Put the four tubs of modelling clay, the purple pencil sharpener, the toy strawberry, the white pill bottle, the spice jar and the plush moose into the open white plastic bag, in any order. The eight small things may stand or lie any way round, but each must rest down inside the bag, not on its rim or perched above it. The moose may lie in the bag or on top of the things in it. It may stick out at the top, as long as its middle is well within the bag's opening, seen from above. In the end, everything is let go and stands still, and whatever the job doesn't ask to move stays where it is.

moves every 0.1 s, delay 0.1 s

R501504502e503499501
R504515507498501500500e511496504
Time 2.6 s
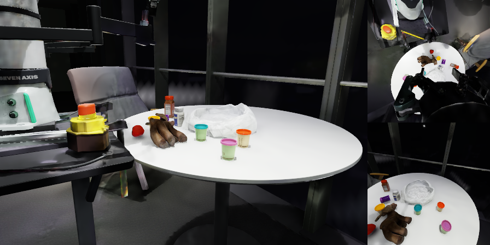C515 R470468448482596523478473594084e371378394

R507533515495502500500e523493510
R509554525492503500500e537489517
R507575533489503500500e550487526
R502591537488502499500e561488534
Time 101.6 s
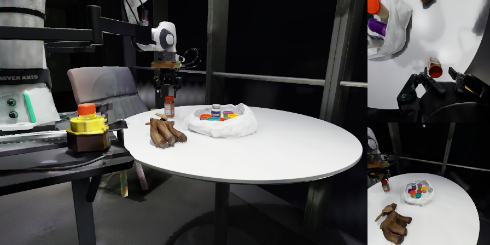C515 R475547552499600499400499509061e435414465

R508509506500500499492
R508509506500500499460
R507510506500500499460
R507509506500500499460
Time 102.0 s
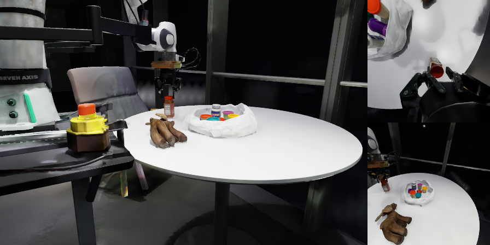C515 R476547552499600499400499509048e435414465

R506509506500500500460
R508499505500500500460
R509488503500500500460
R517478494
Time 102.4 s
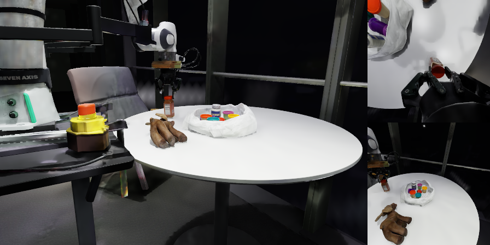C515 R476547553500600499400500509044e436413464

R524469484
R535458469
R542451456
R544447448
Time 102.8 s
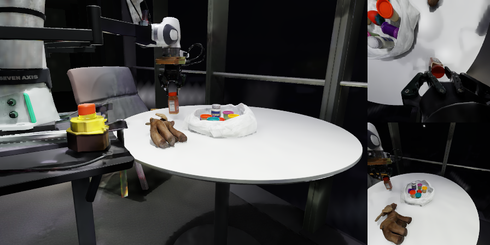C515 R483541550501600500401501510044e436411461

R542445444
R537447445500498503490
R534450447501498503490
R528461453501498503490
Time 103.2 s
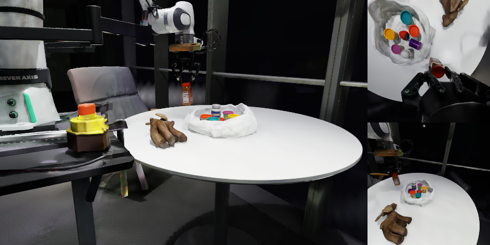C515 R502526533503600499401503510044e438402451

R525471457501498504490
R521479462501498504490
R522486464501498504490
R524490465501498504490
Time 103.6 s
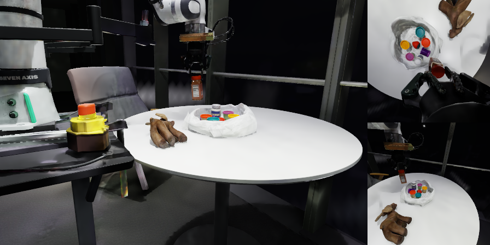C515 R511520523503600499401503510044e439398445

R526492464501498503490
R519493472501498503490
R520492473501498503490
R522492473502498503490
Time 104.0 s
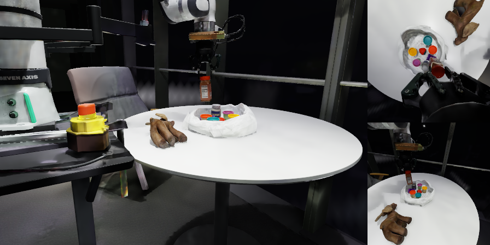C515 R519520512503600498400503509044e441398441

R526492470502498503490
R522492476502499503490
R525493475502499503490
R526496475502499503490
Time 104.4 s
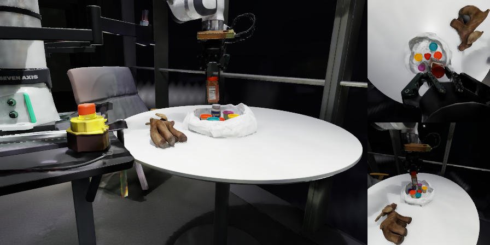C515 R527520503502600498400503509044e443398438

R528498475502498503490
R524499480502498503490
R522504484502498503490
R519506489502498503490
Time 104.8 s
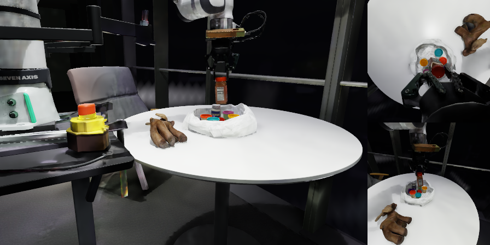C515 R534520494503600498400503509044e445398435

R517507492502499503490
R516507494503499503490
R514505495503499503490
R513504497503498503490
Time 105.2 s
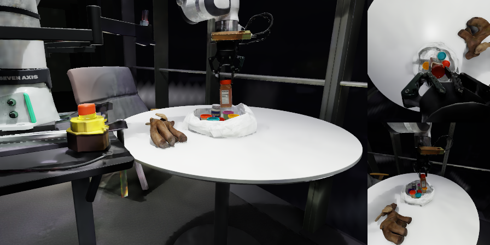C515 R538522490502600497400502509044e448400434

R512503498503498503490
R511502499503499502490
R511502499503499502490
R511502499503499502490
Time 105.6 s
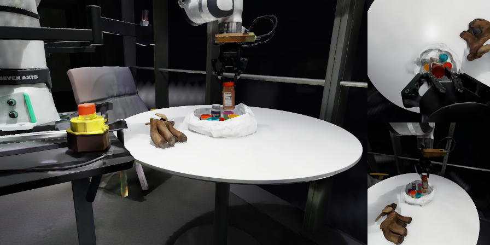C515 R540524488502600497400502509044e449402434

R509500500503499502490
R508500502503499502490
R506499504503499502490
R505498505503499502490
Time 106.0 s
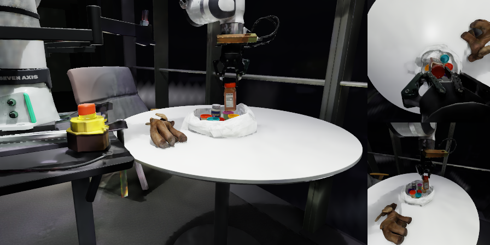C515 R541525487502600497400502509044e450402434

R505498505503499502490
R504498505503499502490
R504498503502499502490
R503499501
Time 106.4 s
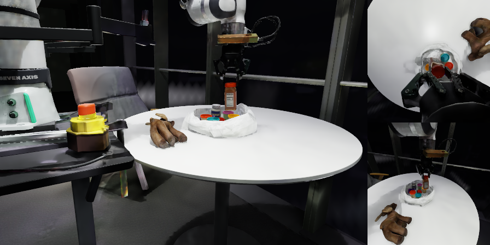C515 R542524488501600499400501508044e450403434

hold
hold
hold
hold
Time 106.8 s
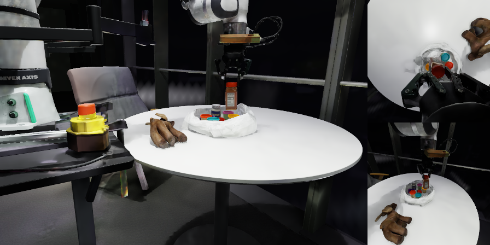C515 R543524488500600500400500508044e451404434

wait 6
R499513500500499500490
R500527500500498500490
R500540500
R502548501
R505550501
